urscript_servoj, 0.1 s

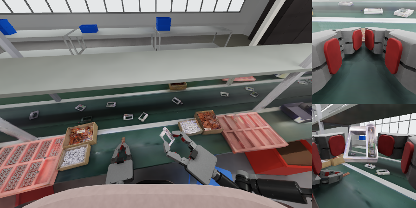R joints -95 56 -164 69 -153 -65 -12, 347 -69 257, 60 79 16, 80 -60 -2, 33. L joints -70 -109 148 -21 112 87 -146, 399 246 18, 93 21 -31, 21 -98 -3, 16. Torso joints 138. Base. Camera 80 2 813, 69 -1 -73, 0 -100 1
servoj([-1.6534, 0.9858, -2.8693, 1.2105, -2.6666, -1.1371, -0.2137]) # right
rq_move(176) # right
servoj([-1.2278, -1.9065, 2.5783, -0.3581, 1.9473, 1.5246, -2.5556]) # left
rq_move(217) # left
set_torso([0.138])
set_base([0.000, 0.000, 0.0000])

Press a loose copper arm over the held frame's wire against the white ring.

rq_move(198) # right
servoj([-1.2277, -1.8997, 2.5784, -0.3717, 1.9456, 1.5179, -2.5501]) # left
set_base([0.000, 0.000, -0.0004])
